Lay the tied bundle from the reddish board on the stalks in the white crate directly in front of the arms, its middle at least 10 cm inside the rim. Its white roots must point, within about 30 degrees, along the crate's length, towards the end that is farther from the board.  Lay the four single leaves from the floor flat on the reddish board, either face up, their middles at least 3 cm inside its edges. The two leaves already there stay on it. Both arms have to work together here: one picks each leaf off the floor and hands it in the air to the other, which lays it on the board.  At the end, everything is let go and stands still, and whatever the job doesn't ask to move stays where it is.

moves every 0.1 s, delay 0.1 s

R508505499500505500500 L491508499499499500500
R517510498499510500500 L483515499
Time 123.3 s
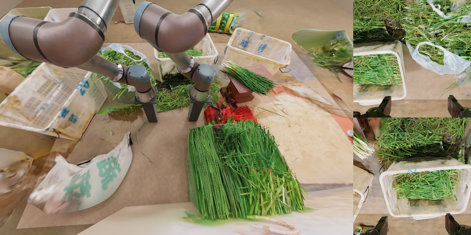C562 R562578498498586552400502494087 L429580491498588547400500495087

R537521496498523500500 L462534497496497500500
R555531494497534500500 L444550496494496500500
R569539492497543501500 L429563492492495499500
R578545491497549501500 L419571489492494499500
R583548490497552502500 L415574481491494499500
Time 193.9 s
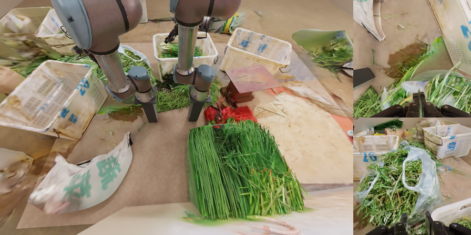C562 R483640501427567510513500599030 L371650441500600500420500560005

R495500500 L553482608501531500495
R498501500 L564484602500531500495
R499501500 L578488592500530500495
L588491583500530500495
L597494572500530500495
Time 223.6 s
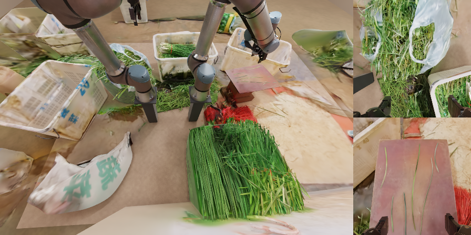C562 R670655472523597507527500404087 L436612502500600499513500599087

R493486498499500504500
R497493499
R498496500
R499497500
hold
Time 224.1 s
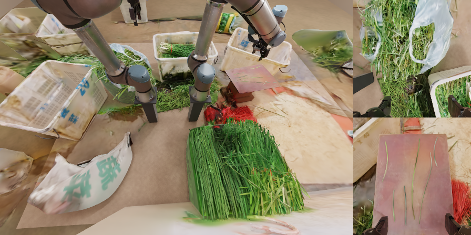C562 R668652471519598506527500404087 L436612502500600499513500599087

hold
hold
hold
hold
hold
hold
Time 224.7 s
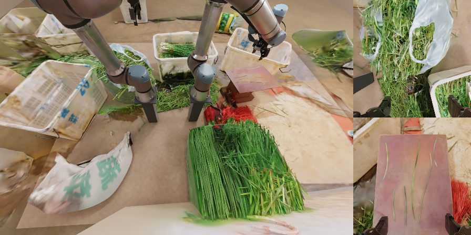C562 R668651471520598506527500404087 L436612502500600500513500599087

R500502500
hold
hold
hold
hold
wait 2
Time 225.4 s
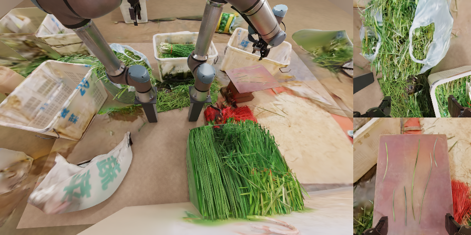C562 R668651471520598506527500404087 L436612502500600500513500599087

hold
hold
hold
hold
hold
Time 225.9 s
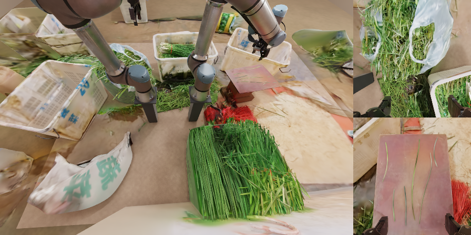C562 R668652471519598506527500404087 L436612502500600500513500599087

done
